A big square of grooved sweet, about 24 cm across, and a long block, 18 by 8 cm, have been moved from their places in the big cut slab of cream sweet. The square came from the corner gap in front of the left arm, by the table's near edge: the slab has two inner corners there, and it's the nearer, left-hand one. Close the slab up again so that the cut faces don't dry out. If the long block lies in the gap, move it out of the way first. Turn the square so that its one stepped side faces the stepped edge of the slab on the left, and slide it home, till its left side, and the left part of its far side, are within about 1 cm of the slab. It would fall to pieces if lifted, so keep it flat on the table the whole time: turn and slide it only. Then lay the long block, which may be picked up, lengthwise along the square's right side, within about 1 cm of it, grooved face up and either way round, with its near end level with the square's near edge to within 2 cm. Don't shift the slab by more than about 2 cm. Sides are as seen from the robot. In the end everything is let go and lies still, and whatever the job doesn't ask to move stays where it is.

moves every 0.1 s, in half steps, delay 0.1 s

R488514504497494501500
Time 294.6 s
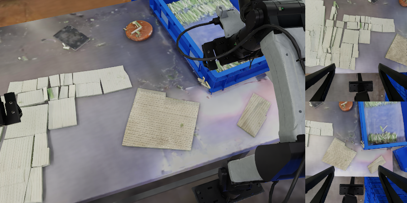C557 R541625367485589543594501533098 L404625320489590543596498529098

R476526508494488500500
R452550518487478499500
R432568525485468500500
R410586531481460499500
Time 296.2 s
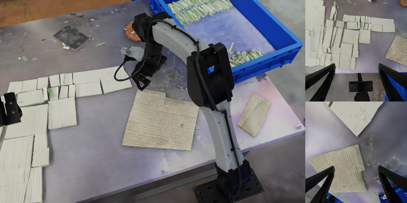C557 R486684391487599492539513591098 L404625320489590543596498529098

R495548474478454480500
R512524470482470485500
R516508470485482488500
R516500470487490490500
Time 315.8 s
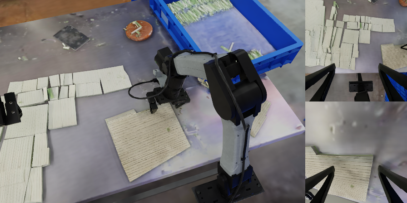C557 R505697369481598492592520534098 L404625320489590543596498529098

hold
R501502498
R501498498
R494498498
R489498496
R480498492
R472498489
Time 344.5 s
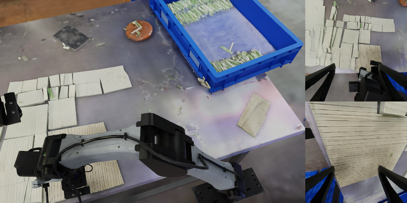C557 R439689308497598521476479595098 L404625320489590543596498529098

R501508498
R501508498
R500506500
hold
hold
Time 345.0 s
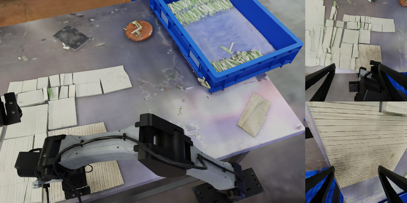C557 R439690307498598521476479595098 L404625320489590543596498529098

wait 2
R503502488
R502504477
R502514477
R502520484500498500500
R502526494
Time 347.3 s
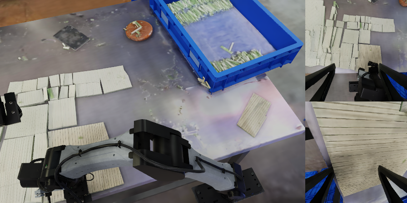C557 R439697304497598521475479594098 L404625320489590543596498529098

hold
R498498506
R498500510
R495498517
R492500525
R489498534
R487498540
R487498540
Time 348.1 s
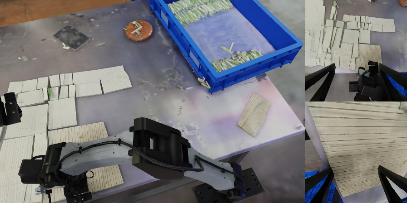C557 R438697306497598519475481595098 L404625320489590543596498529098

R487498540
R489496534
R490496526
R495494513506500502500
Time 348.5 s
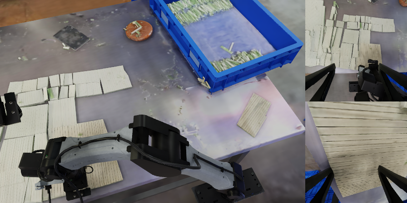C557 R438697308498599517475483595098 L404625320489590543596498529098

R497492501506500502500
R500484496506500502500
R502474490506500502500
R502460494506500502500
R501446492506500502500
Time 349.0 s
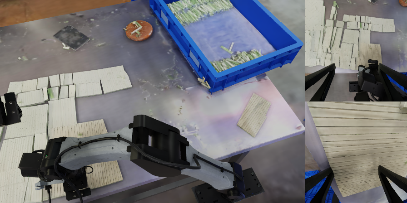C557 R438697308498598518475482595098 L404625320489590543596498529098

R500446494
R494448498505500504500
R495458502506500507500
R497462503504500506500
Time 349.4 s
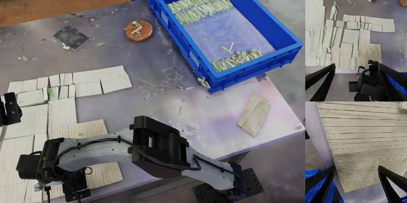C557 R439695306500598518475483595098 L404625320489590543596498529098

R495464502504498506500
R495464502504498506500
R495464502504498506500
R491466501503498508500
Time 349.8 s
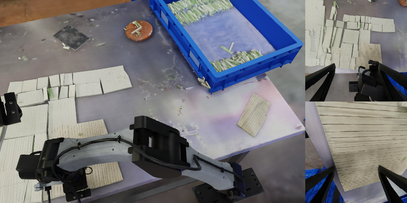C557 R439694307500598519475482595098 L404625320489590543596498529098

R492474499502498507500
R494486500
hold
R500506500
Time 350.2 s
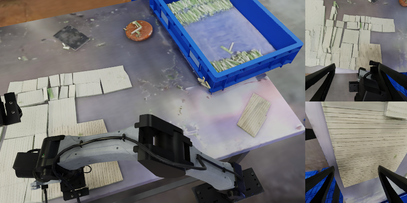C557 R438690307496598520475480595098 L404625320489590543596498529098

R500506500
R500506500
R500506500
R500506500
R500506500
R500506500
R500506500
R500506500
R500506500
R500506500
R500506500
R500506500
R500504500
R507500505498512499500
R512496509498524499500
R537488521496544499500
R559480530494562498500
R608472553493580497500
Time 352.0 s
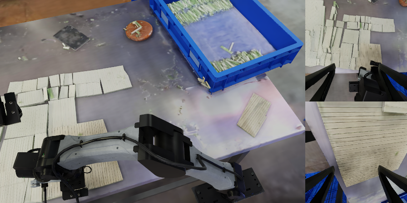C557 R440691308500598520488480597098 L404625320489590543596498529098

R647460568491594501500
R668452575491594505500
R661452572494590510500
R655466565495582513500
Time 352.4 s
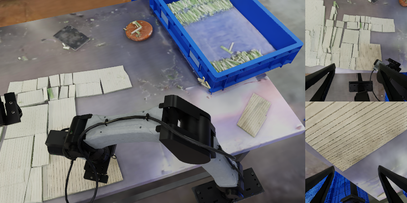C557 R467685320510598515530482594098 L404625320489590543596498529098

R654480562494574510500
R659488560494570510500
R657490559494566510500
R658492558496562509500
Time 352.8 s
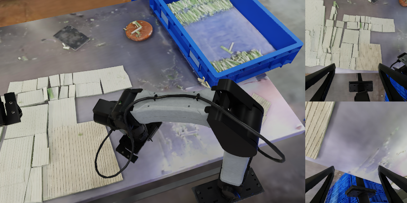C557 R494683332512599509564486575098 L404625320489590543596498529098

R657494555496558509500
R659498554497556507500
R660500552495552507500
R661502550495548507500
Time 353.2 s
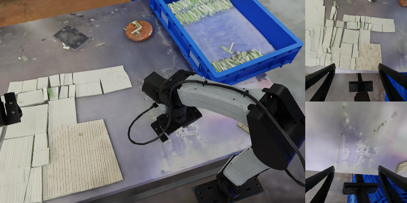C557 R525681345511599504590489543098 L404625320489590543596498529098

R659506549495546507500
R658508547497544507500
R653510547497544507500
R653514547498546510500
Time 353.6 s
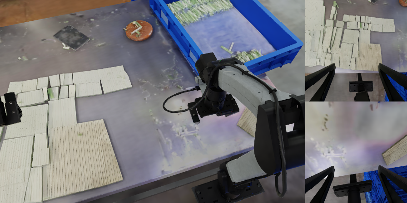C557 R554682353509600499599491510098 L404625320489590543596498529098

R650516555498550510500
R648518562505560510500
R645520563506568511500
R618522550506568511500
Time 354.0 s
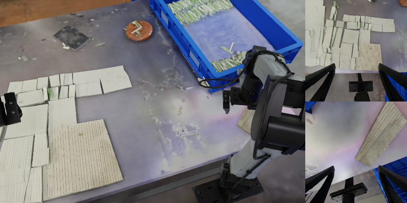C557 R581686362505600496596494474098 L404625320489590543596498529098

R591522538507568509500
R550518522507556509500
R523516513505546509500
R507510509503530508500
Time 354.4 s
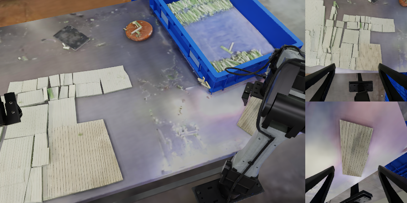C557 R590689365502600497588497452098 L404625320489590543596498529098

R502506505502520505500
R500502504502512505500
R499500502503510503500
R499500502503508503500
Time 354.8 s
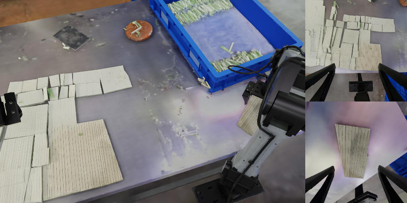C557 R590689366501600497584498446098 L404625320489590543596498529098

R499502502503508503500
R500502500501506503500
hold
hold
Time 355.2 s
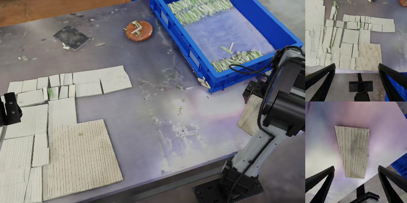C557 R591689366500600498583499444098 L404625320489590543596498529098

hold
R499510497
R499520497
R499534497
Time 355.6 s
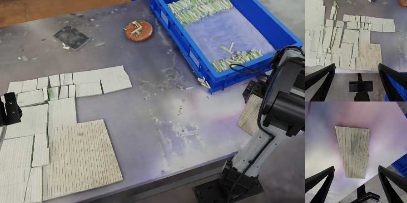C557 R591690367500600500583499444098 L404625320489590543596498529098

R497542492497498501500
R495538490
R498532493
R500526496
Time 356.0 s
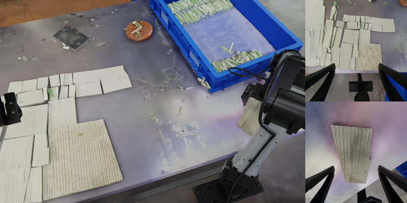C557 R591694366500600499583499444098 L404625320489590543596498529098

R498528495
R497530492
R495530491
R495522491
